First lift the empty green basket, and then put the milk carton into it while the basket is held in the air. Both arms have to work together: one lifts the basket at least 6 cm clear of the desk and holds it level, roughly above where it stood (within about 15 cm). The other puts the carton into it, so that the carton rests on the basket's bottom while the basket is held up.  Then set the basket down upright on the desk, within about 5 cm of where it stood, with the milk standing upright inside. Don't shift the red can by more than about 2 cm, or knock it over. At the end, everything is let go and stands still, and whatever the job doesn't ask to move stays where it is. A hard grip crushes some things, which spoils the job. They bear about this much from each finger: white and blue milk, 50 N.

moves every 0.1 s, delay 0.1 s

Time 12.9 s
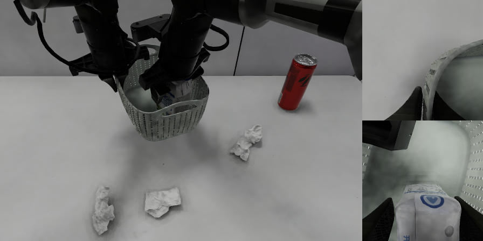C544 R494574348478593528576499565056 L467575356498597526594493533005

R500492497 L490506503500497502497
R500493497 L491506503500497502497
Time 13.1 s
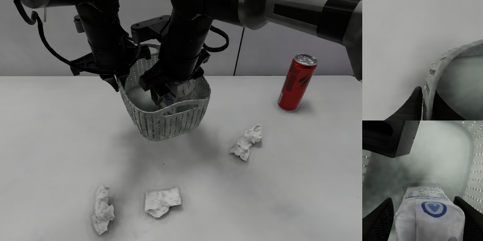C544 R494574348478593528576499565056 L467575356498597526594493533005

R500493497 L493506502500498502497
R502481495502500502500 L495506502
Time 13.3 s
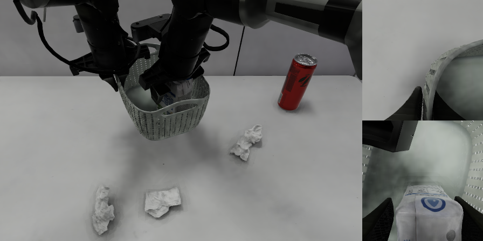C544 R494572348477593528576499565056 L466575356497597526594494535005

R505470493503500504500 L497505501
R516462479505500505500 L499503501
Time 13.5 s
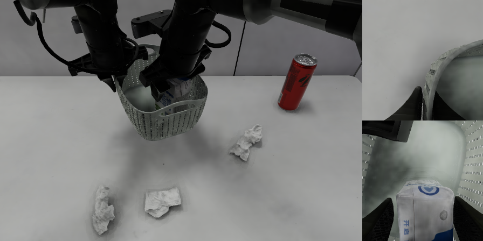C544 R496567347476592530576499565056 L465576356496597525594495535005

R525459467506499505500
R534471455504499504500
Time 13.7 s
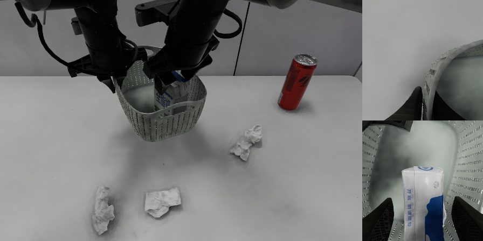C544 R499562342474591532576499565056 L465576356496597526594495535005

R539482449503499503500
R535492453
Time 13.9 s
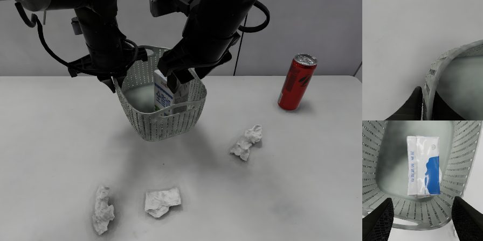C544 R506557333473590534576499565056 L465576357496597526593495535005

R529496459
R516498477 L500516500
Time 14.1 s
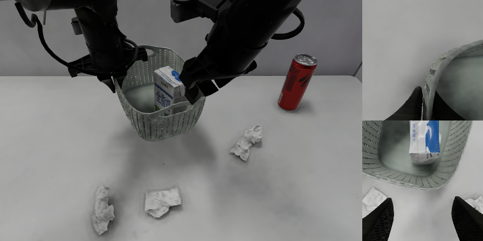C544 R512556326473590534576499565056 L465576357496597526593495535005

R505499491 L500532500
L500547500
